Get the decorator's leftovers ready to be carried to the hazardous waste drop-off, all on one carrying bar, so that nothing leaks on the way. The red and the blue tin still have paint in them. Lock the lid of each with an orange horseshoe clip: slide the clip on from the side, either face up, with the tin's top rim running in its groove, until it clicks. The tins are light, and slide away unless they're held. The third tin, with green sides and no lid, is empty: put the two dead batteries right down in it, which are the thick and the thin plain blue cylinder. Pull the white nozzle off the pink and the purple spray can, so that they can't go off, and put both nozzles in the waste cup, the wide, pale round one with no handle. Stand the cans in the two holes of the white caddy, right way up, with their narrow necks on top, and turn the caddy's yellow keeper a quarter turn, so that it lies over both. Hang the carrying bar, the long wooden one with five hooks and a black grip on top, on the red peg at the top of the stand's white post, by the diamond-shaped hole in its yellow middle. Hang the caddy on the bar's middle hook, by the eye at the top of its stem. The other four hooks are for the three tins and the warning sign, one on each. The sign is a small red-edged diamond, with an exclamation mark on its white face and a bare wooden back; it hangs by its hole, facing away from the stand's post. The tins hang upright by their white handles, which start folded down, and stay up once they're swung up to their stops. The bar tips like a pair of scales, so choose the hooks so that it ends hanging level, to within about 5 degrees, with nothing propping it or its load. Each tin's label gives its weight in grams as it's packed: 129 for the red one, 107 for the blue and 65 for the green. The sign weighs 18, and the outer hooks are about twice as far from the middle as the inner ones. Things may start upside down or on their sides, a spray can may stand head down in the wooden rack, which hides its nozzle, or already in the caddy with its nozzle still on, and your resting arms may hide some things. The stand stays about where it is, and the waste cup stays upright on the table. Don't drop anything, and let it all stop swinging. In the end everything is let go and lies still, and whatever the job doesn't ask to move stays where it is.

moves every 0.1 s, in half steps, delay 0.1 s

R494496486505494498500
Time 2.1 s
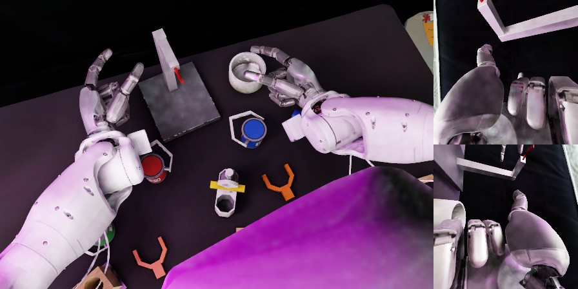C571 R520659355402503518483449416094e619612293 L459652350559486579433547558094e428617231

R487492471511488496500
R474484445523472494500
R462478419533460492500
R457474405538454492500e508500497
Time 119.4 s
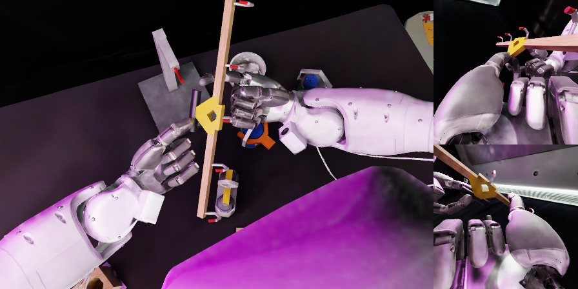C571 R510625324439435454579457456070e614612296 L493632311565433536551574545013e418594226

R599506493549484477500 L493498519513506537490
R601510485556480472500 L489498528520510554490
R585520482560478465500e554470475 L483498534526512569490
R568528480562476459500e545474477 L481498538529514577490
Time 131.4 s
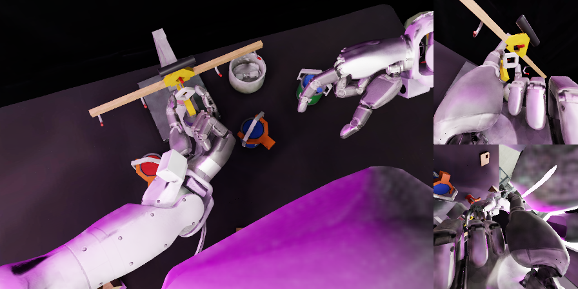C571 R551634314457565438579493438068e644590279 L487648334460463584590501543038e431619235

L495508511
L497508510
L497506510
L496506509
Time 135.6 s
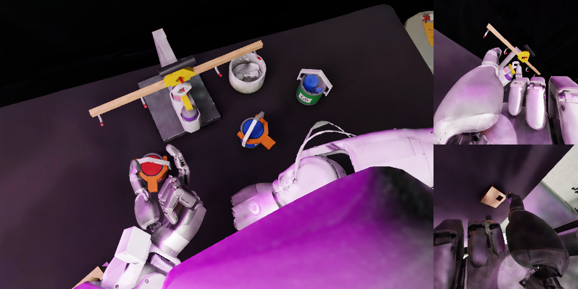C571 R523686270499599485600501503068e615608297 L474646301460463584590501543054e418610208

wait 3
R499512502
R496526503
R497532501
R497530501
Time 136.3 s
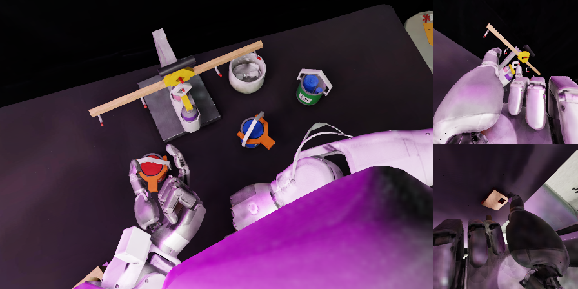C571 R523689271499599485600501502068e614609297 L473646301460463584590501543054e418610208

R500520500
R500510500e489490508
R500504500500500500471e489488508
R499498502500500500471
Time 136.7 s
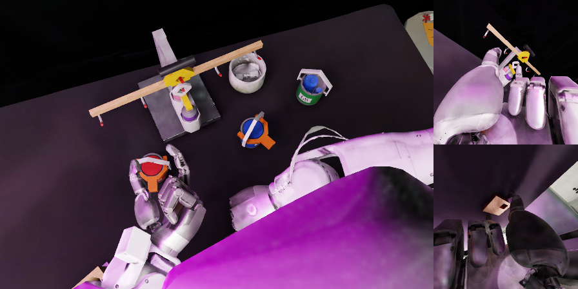C571 R522693271499599485600501502058e612609297 L473646301460463584590501543054e418610208

R500500500500500500492
R501500498500500500494
R501500498500500500494
R500500500500500500494
R500500500500500500504
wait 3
R500486500
R500472500
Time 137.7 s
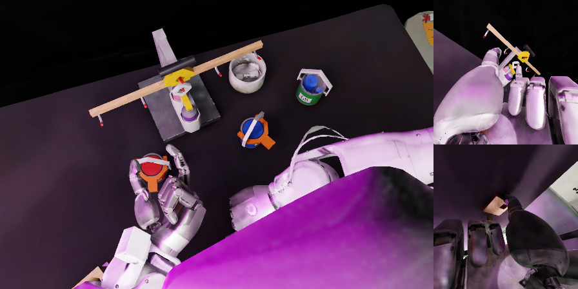C571 R522692271499599485600501502048e612608298 L473646301460463584590501543054e418610208

R495452515492506503500
R488436530485514504500
R481422548474522507500 L504500500501502507500
R474412561464528509500 L506498501502504514500
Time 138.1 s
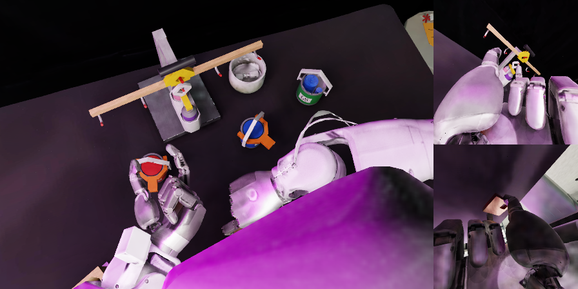C571 R520680275495597476600504494048e615605298 L474646301461462584590502543054e418610208

R472408566463532511500 L511496501502506532500
R473408565464532509500 L515494501505510549500
R472410566464532509500 L520492501508514562500
R472410566465530512500 L522492500508514571500
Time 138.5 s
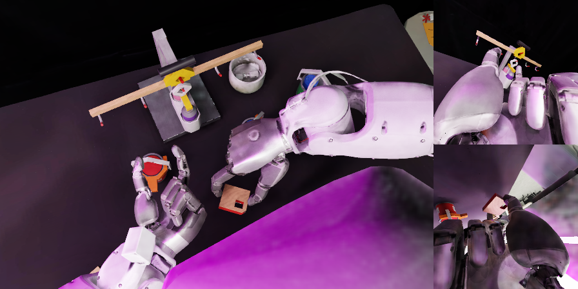C571 R513660289479585452595506469048e619601297 L477645301480451585589527537054e417608208

R475416559468528511500e500482504 L522490500509514571500
R478424554469526509500e497482505 L522488500512516571500
R483448539479518506500 L526488497519516570507
R489468522487510503500 L529488494527518567507
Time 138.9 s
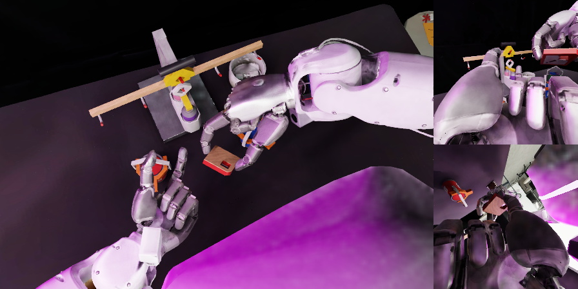C571 R508642301462570440586503449048e619599298 L483644300520443580566568532056e416603208

R496486509493504501500 L539494488536514553509
L546500484545510540507
L556510481548504519500
L559516480548498501500e536592531
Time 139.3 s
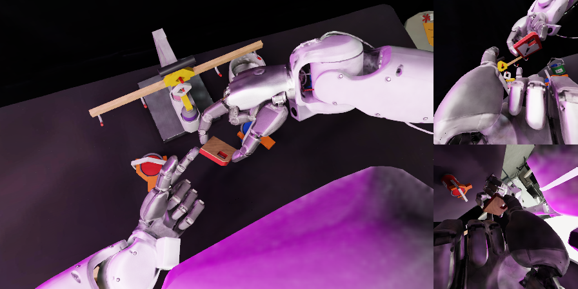C571 R507640303459567438584502446048e619598298 L492645297549435558541576551065e417606212

L545514482533498496500e535592488
L524512487518496495500
L512504495508498497500
L504502500
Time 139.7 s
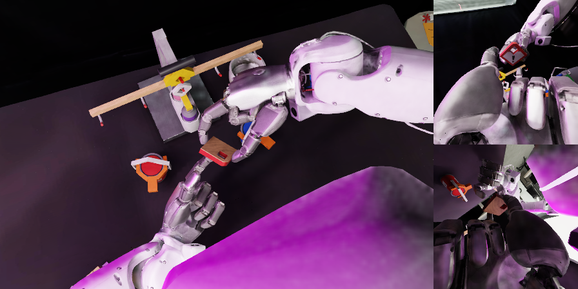C571 R507640303459567438584502446048e619598298 L500647294547423543541562567066e423621213

L500500500
hold
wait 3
L506494505
L512488512
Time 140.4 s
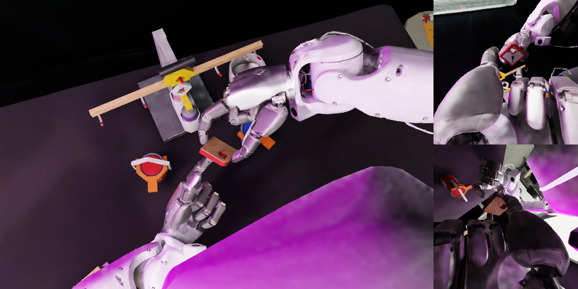C571 R507640303459567438584502446047e619598298 L501647294547423543541562567066e424622213

L514484518
L517482520502500501500e510520489
L516484517e511526481
L512490512
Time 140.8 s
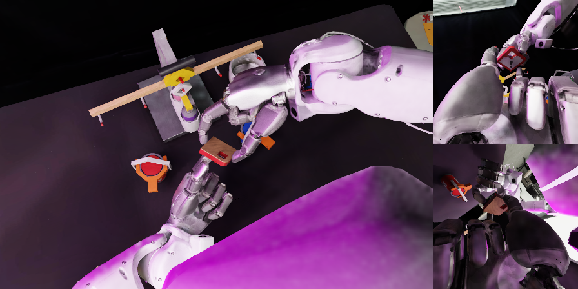C571 R507640303459567438584502446047e619598298 L504644298547422542541561568066e425624213

L505494507499500502471
L501498503499500502471
L499500502500500500491
L499500502500498500493
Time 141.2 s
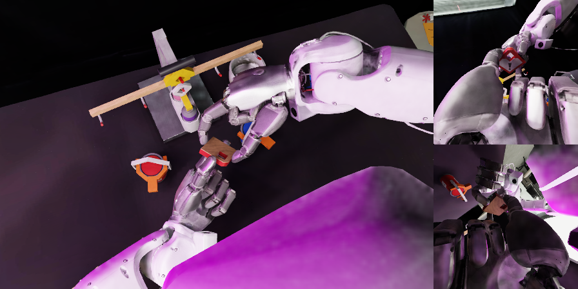C571 R507639303459567438584502446047e619598298 L505643299548423542541562567048e426625213

L500500500500498500493
L500500500500500500493
hold
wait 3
R500500500500500500523
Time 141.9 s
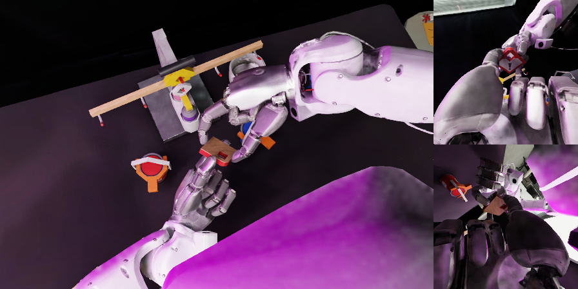C571 R507639303459567438584502446047e619598298 L505643299548423542540562567048e426625213

R500500500500500500523
R500500500500500500512
hold
hold
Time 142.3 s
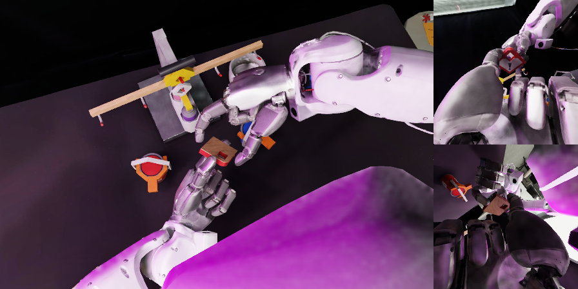C571 R507639303459567438584502446065e619598298 L505643299548423542540562567048e426625213

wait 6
R500484500
R500468500
R505456503500502500500
R511450505 Le509518478
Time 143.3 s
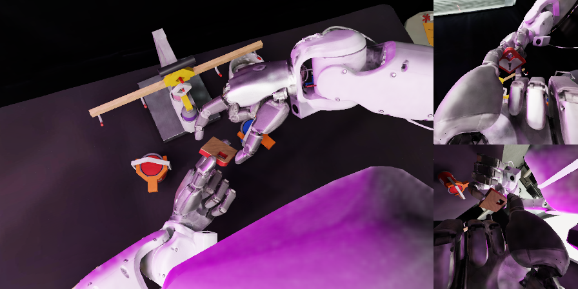C571 R507635303459567438584501446065e620597298 L505643299548423542540562567048e426626212

R532470516500510500500 L493502505496498494490e510522471
R555490525500516500500 L488506507490496488490
R549498522500514500500 L475508519479494474490
R537498516500510500500 L463512526472490462490
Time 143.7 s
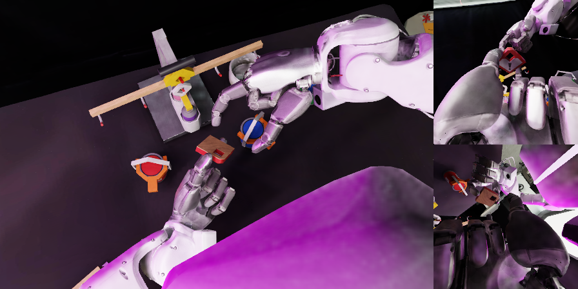C571 R515630306455567441580501440065e627593294 L503643301540422548544562565048e427628209

R520498510 L452514534465488454490e511518474
R505498503 L445516540458486444490e509516473
L440518540458484441490
L439516542457484443490
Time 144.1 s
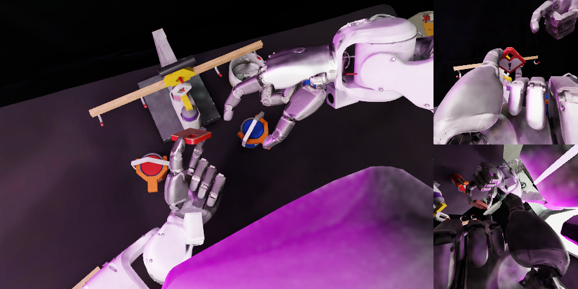C571 R518630307453568443578501437065e631593292 L492645310505431572561559552048e428630206

L439514542457486443490
L442514541459486442490
L449510535465486449490
L456506530471488459490
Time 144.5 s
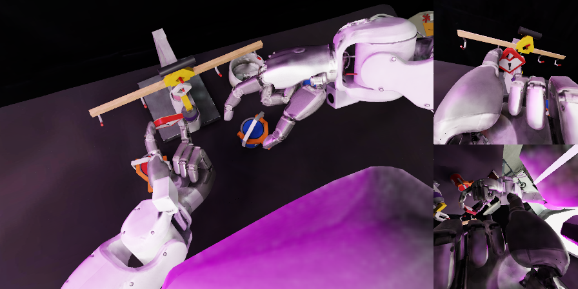C571 R518629307453567443578501437065e631593292 L479648319471464589579544543048e427628206

L468504520482492473490
L480500513490496484490
L490498506495498491490
L495496502
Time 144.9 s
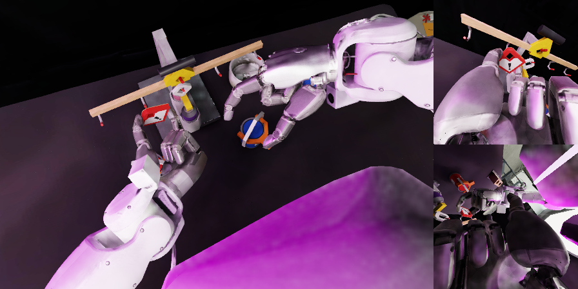C571 R518629307453567443578501437065e631593292 L473649324462483591584536542048e427628207

L496498500
L496498500
L496498500
hold
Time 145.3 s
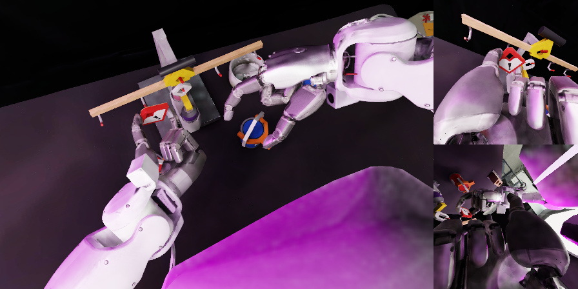C571 R518629307453567443578501437065e631593292 L473649324461483591584535542048e427628207

hold
hold
hold
L498502504502502501490
L496506507502504501490
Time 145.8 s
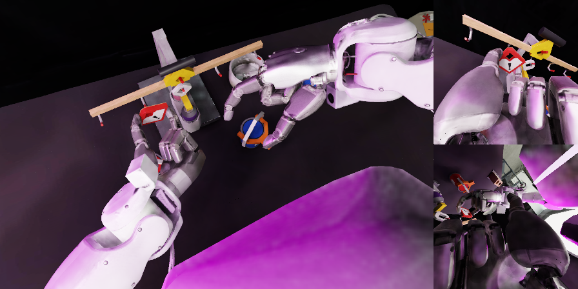C571 R518629307453567443578501437065e631593292 L472649324462483591584535542048e427628207

L495508511
L491508513
L493506514
L495506515
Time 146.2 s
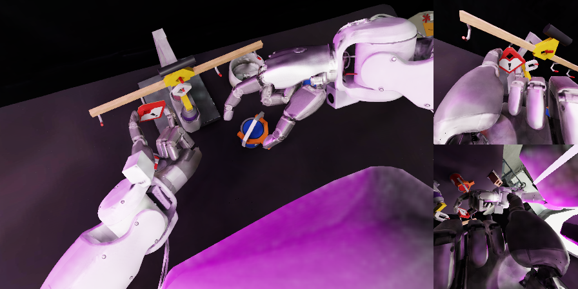C571 R518629307453567443578501437065e631593292 L471651326463482591584535541048e427628208

L497504514
L498502513
L497504512
L495504511
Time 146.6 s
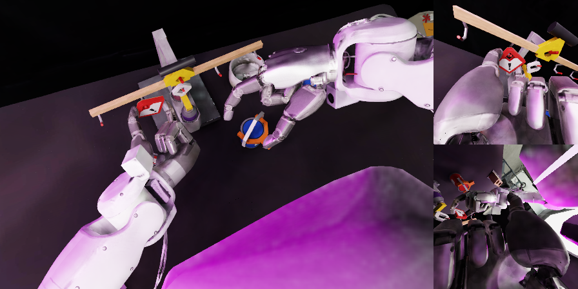C571 R518629307453567443578501437065e631593292 L470652329463482591584535541048e428629210

L496504509
L496504507
L500512504
L505518503
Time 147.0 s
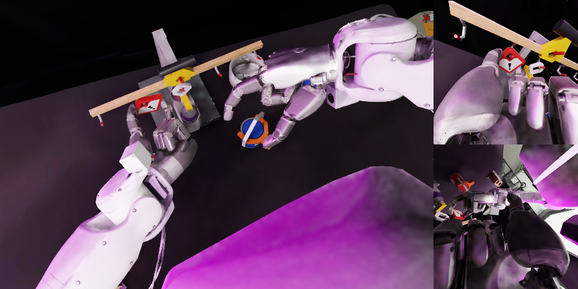C571 R518629307453567443578501437065e631593292 L469653331463482591584535541048e429630211

L511522505
L513522506
L507512504
hold
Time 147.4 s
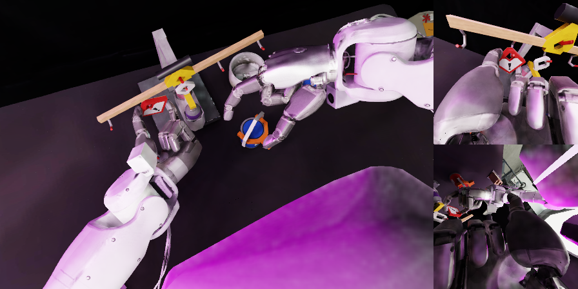C571 R518629307453567443578501437065e631593292 L471658332463482591584535541048e431632212

hold
hold
hold
hold
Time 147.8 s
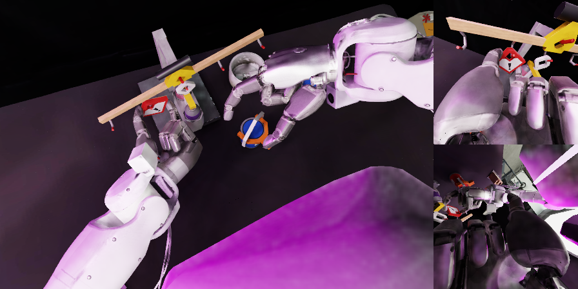C571 R518629307453567443578501437065e631593292 L471658332463482591584535541048e431632212

hold
hold
hold
hold
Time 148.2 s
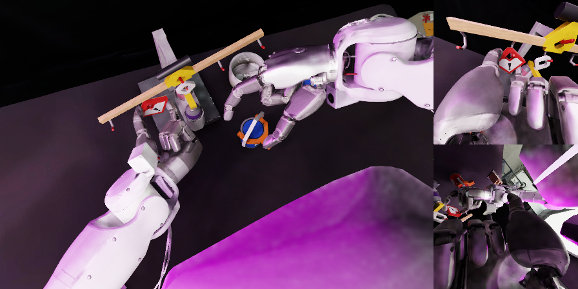C571 R518629307453567443578501437065e631593292 L471658332463482591584535541048e431632212

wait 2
L500500500500500500523
L500500500500500500523
L500500500500500500512
hold
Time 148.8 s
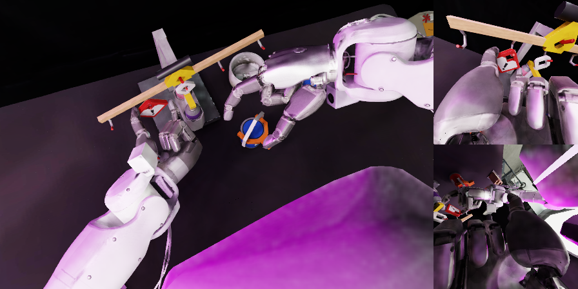C571 R518629307453567443578501437065e631593292 L471658332463482591584535541065e431632212

hold
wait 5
L505494485
L510488471
L510480461503502504500
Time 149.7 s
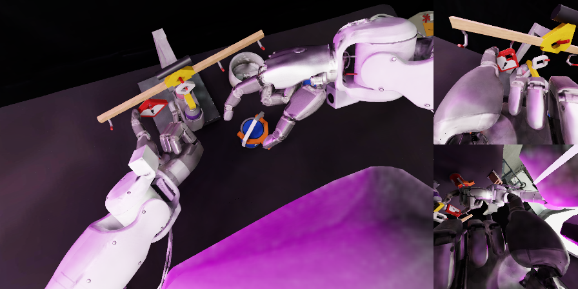C571 R518629307453567443578501437065e631593292 L472657330463482591584535541065e430631211

L512474453503502508500
L502470459514506531500
L491464469523512554500
L485456471526514564500
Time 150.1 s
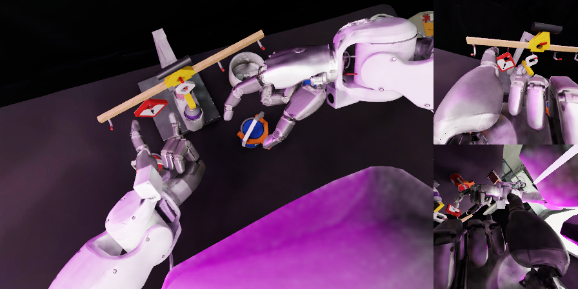C571 R518629307453567443578501437065e631593292 L473651321471469591579546541065e426627205

L485452468531516573500
L485460466530518575500
L486468464528518574500
L489486463526520575500
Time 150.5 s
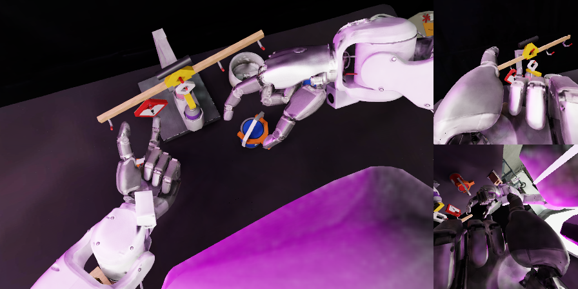C571 R518629307453567443578501437065e631593292 L471642313508442581551573546065e421618200

L492502462521522575500
L492516462519522574500
L492522462521522575500
L484536465518522578500
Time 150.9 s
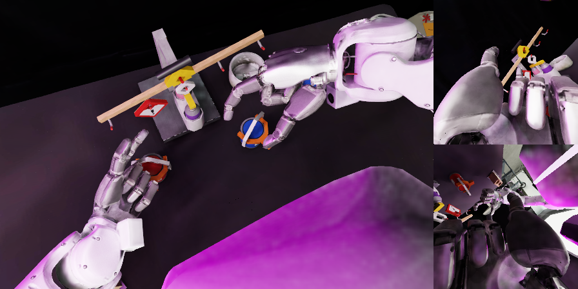C571 R518629307453567443578501437065e631593292 L469645305555448565513582555065e418609195

L473550469513522578500
L458568473511520577500
L447582476509520578500
L444586482509522578500
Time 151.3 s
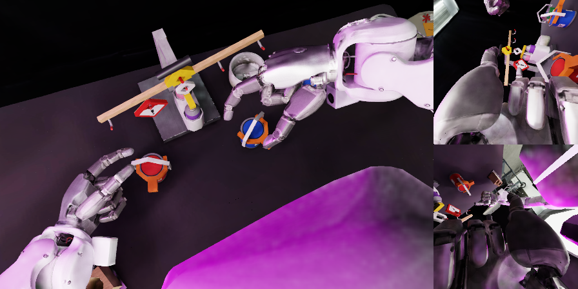C571 R518629307453567443578501437065e631593292 L461659298586486549475572565065e417605192

L444586488511522577500
L453584499518526573500
L458582508519532570500
L486566520525536559500
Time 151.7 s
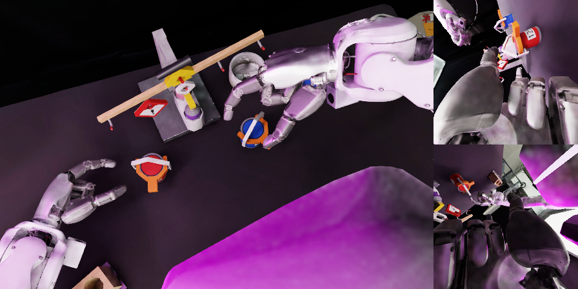C571 R518629307453567443578501437065e631593292 L448678296588534532455542579065e417608196

L513554529529542550500
L536540531529544541500
L551528532529544532500
L540518524519532520500
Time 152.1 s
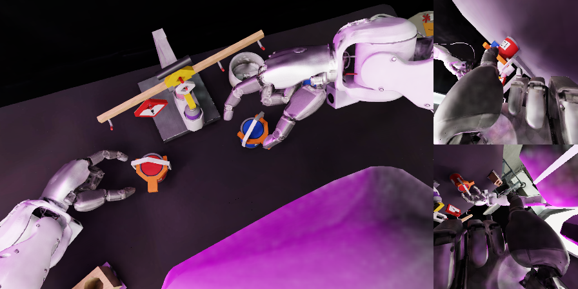C571 R518629307453567443578501437065e631593292 L451689303578560516474509596065e420615206

L524510514512518512500
L510504507506508505500
hold
hold
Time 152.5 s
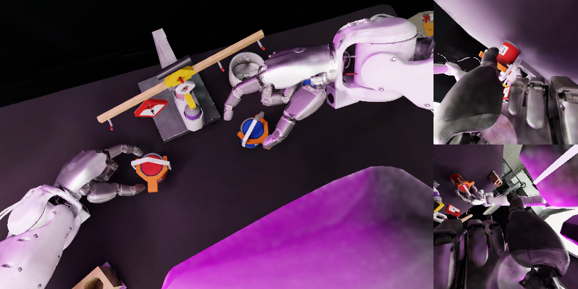C571 R518629307453567443578501437065e631593292 L455690306575565511486499599065e421618212

hold
L508502502
L517506502
L525510503
L530512503498500499500
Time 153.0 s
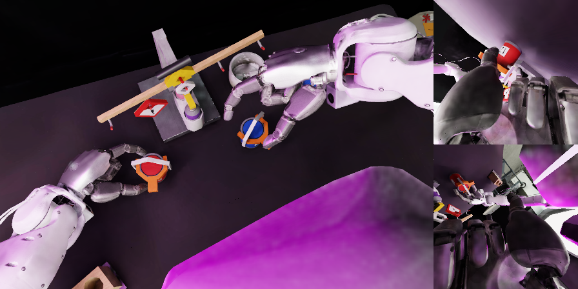C571 R518629307453567443578501437065e631593292 L458691306575565511485499599065e422618213

L528510502
L521508502
L511504501501500498471
L502502501501500498471
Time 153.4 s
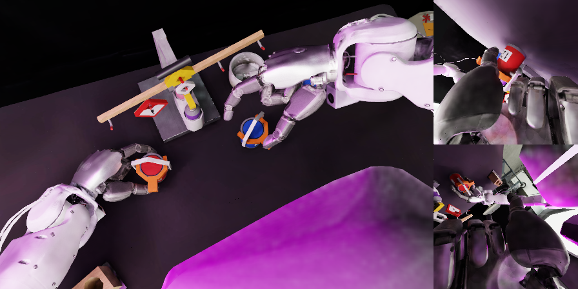C571 R518629307453567443578501437065e631593292 L463693307576565511485500599057e423620214

L500502500500500500490
L500500500500500500492
L500500500500500500492
L500500500500500500492
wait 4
L500484500
L500468500
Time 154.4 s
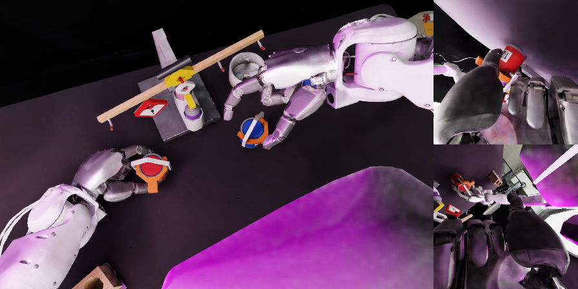C571 R518629307453567443578501437065e631593292 L463692307576564511486500599048e423619213

L482458509500486500490
L466454519500472500490
L447452527500454500490
L434450534500442500490
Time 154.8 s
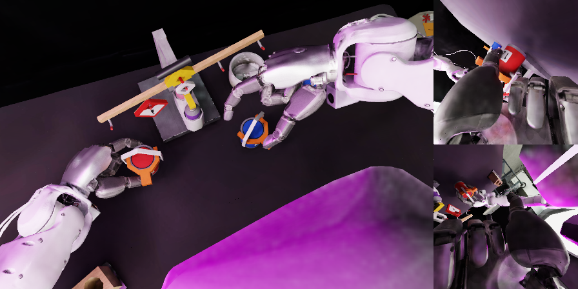C571 R518629307453567443578501437065e631593292 L458683309573564523470500595048e420615209

L450464525500458500490
L470478516500474500490
L485490508500488500490
L497496501
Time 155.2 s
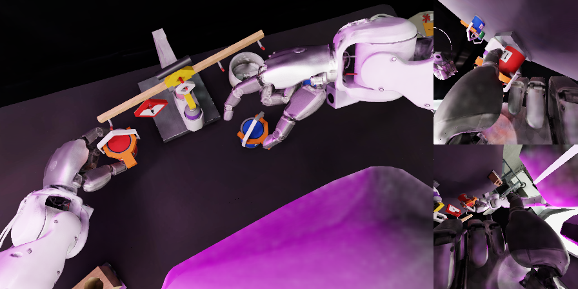C571 R518629307453567443578501437065e631593292 L449677314564564542445500583048e418611204

hold
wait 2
L496500507
L494502513499498497490
L494506517
